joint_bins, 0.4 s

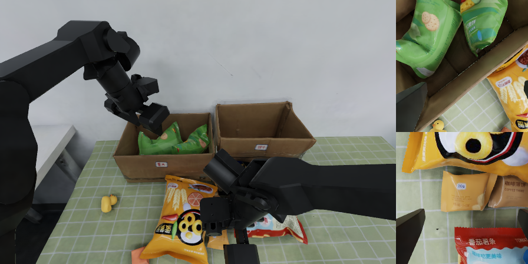R joints 47 109 64 -32 -4 -44, 247 -14 96, 10 22 -97, 99 1 11, 86. L joints -9 128 128 -81 12 25, 453 187 238, 12 -23 -96, -59 -80 12, 86. Camera 77 47 570, 73 1 -68, -1 -100 -2

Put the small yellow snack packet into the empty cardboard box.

130 141 126 143 127 127 254 128 128 128 128 128 128 254
